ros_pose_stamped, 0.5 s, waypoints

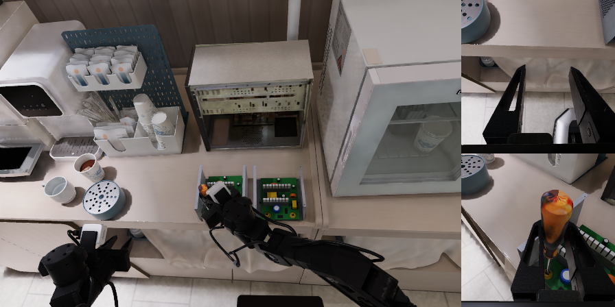R 353 166 147, 69 69 -23, 70 -71 -3, 20. L 224 358 168, 82 -2 -58, -3 -100 0, 38. Camera 0 6 845, 56 12 -82, 4 -99 -12
right_pose: {position: {x: 0.3532, y: 0.1657, z: 0.1473}, orientation: {x: -0.729, y: -0.289, z: -0.569, w: 0.246}}
right_gripper: {position: 0.0200}
left_pose: {position: {x: 0.2239, y: 0.3575, z: 0.1683}, orientation: {x: 0.888, y: -0.015, z: 0.459, w: 0.006}}
left_gripper: {position: 0.0376}

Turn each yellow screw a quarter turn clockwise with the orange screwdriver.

right_pose: {position: {x: 0.3515, y: 0.1735, z: 0.1521}, orientation: {x: -0.780, y: -0.088, z: -0.612, w: 0.096}}
right_gripper: {position: 0.0000}
left_pose: {position: {x: 0.2240, y: 0.3576, z: 0.1682}, orientation: {x: 0.888, y: -0.015, z: 0.459, w: 0.006}}
left_gripper: {position: 0.0385}
